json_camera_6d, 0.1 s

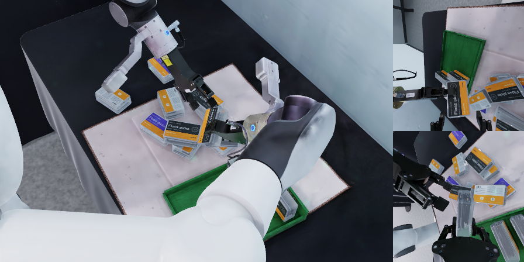R 43 6 990, -50 7 86, 83 33 45, 29. L 11 -63 1002, 55 78 31, -50 0 87, 69. Camera 932, 0 -61 -79
{"right": {"position": [0.043, 0.006, 0.990], "rotation": [0.252, -0.942, 0.220, 0.828, 0.328, 0.454], "gripper": 0.029}, "left": {"position": [0.011, -0.063, 1.002], "rotation": [-0.674, 0.628, -0.389, -0.496, 0.005, 0.868], "gripper": 0.069}}

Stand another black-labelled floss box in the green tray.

{"right": {"position": [0.067, 0.028, 0.977], "rotation": [0.118, -0.961, 0.250, 0.900, 0.210, 0.382], "gripper": 0.000}, "left": {"position": [-0.004, -0.064, 1.013], "rotation": [-0.772, 0.586, -0.246, -0.440, -0.213, 0.872], "gripper": 0.069}}
